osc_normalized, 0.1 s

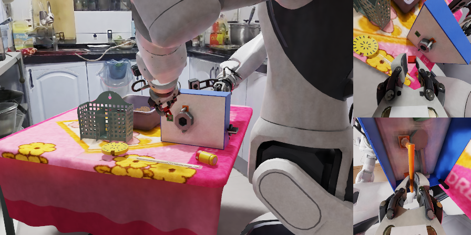R 320 -84 127, -14 94 -30, 5 -29 -95, 10. L 375 119 159, 41 -64 -65, -57 -73 37, 20. Camera -159 890 395, 52 -81 -28, -84 -54 0

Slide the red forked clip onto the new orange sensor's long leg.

[0.000, 0.000, 0.000, 0.000, 0.000, 0.000, 1.00, -0.004, -0.024, 0.019, -0.040, -0.092, -0.071, 1.00]
